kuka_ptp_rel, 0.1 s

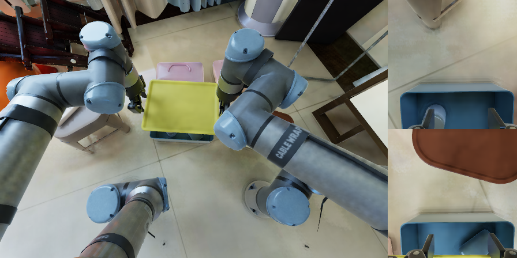R joints -42 -79 -120 -72 90 141, 357 -102 205, 0 0 -100, -100 5 0, 63. L joints -82 -74 -123 -73 90 281, 373 222 206, 0 1 -100, 100 -5 0, 64. Camera 79 7 766, 31 1 -95, 1 -100 0

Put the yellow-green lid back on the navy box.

R: PTP_REL {A1 0.11, A2 0.00, A3 -0.01, A4 0.01, A5 0.00, A6 0.11}
R: GRIP(63.4)
L: PTP_REL {A1 0.10, A2 0.01, A3 0.02, A4 -0.04, A5 0.00, A6 0.10}
L: GRIP(63.2)
